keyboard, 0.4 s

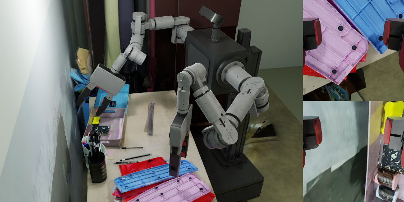R -371 1141 1601, -55 84 1, 84 55 -4, 106. L 123 1089 1087, 0 100 1, 40 -1 92, 106. Camera 1261, 0 56 83, 100 0 0

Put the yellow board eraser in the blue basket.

R> a8 w7
